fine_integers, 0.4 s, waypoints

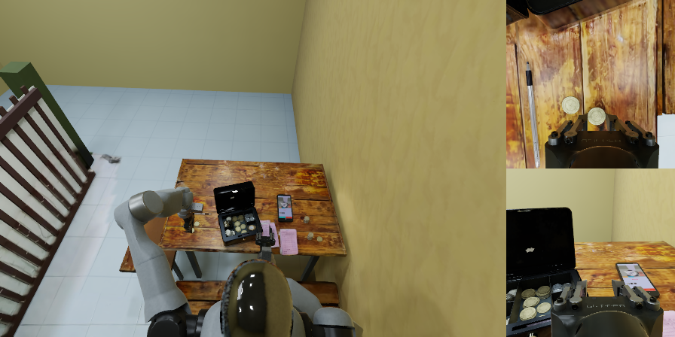R 501 -56 122, 95 -1 -30, -1 -100 0, 39. L 523 333 12, 0 0 -100, -100 5 0, 28. Camera -117 16 1252, 66 0 -75, 3 -100 3
50080,-5637,12212,25213,-157,18566,3933,52344,33302,1237,21645,-22715,25,2849

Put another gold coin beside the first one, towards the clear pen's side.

50082,-5641,12213,25203,-136,18571,3959,52350,32852,3542,21597,-22766,46,4349
